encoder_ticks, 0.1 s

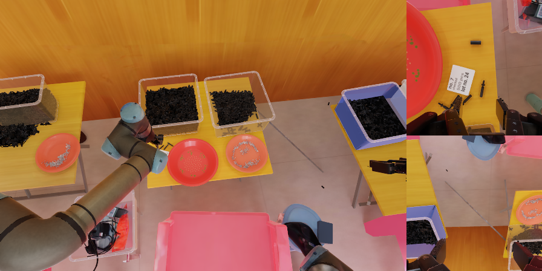R joints 45 -127 110 -95 -71 -40, 372 -531 423, 49 -1 -87, 0 100 -1, 88. L joints 58 -62 90 -124 -90 -28, 638 232 95, 8 -4 -100, 7 100 -3, 48. Camera 123 31 1129, 47 -3 -88, -7 -100 0
2563,599,3299,963,1240,1594,88,2707,1343,3071,641,1025,1733,48

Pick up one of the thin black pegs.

2563,599,3299,963,1240,1594,88,2714,1384,3066,656,1019,1818,54
